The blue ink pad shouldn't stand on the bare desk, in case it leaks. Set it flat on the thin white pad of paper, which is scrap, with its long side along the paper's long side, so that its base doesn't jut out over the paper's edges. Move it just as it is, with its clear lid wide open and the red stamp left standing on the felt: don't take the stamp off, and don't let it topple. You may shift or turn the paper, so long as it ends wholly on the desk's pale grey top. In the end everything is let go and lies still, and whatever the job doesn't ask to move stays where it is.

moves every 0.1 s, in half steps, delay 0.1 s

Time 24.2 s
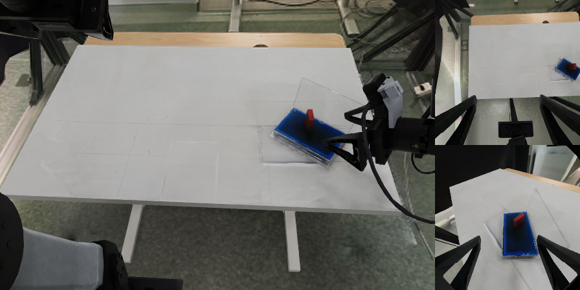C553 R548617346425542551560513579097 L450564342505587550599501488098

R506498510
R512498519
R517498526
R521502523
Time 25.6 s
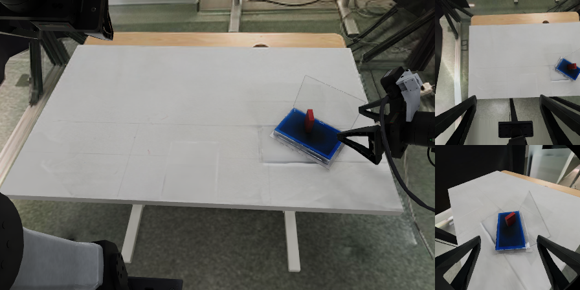C553 R555614347425541553562513578097 L450564342505587550599501488098

R529496457498494499500
R534486452498494499500
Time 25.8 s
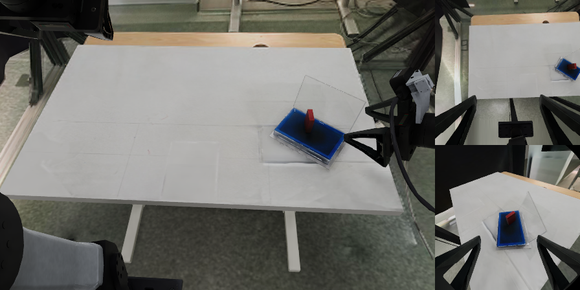C553 R557613345425540553562512578097 L450564342505587550599501488098

R527486460498494499500
R513498468496492500500
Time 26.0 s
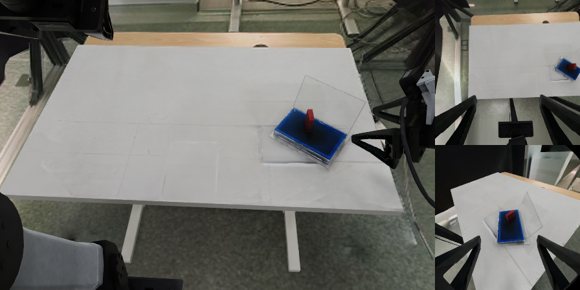C553 R560608343426539555562511578097 L450564342505587550599501488098

R503520474492492498500
R504522481494494499500
